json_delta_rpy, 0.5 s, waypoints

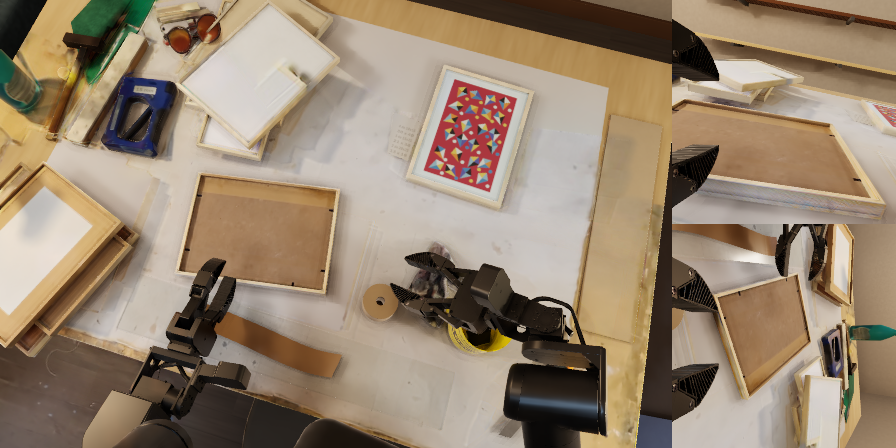R 364 -12 170, 19 84 -51, 98 -22 1, 47. L 290 312 85, 96 -2 -29, -28 -22 -93, 59. Camera 167 52 1007, 29 9 -95, 29 -96 0

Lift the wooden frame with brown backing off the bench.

{"right": {"position": {"x": -50.2, "y": 164.8, "z": -84.5}, "rotation": {"roll": -6.4, "pitch": 1.6, "yaw": 20.3}, "grip": 0.29}, "left": {"position": {"x": -37.7, "y": -25.5, "z": -12.2}, "rotation": {"roll": 10.4, "pitch": -4.5, "yaw": -3.4}, "grip": 0.45}}
